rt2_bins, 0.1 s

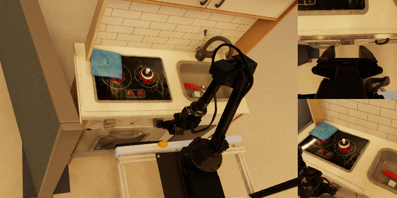R 161 26 64, 41 -3 -91, -1 -100 3, 54. Camera -213 495 916, 44 -40 -80, -17 -92 36

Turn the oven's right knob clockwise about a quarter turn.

0 127 128 126 128 129 128 0
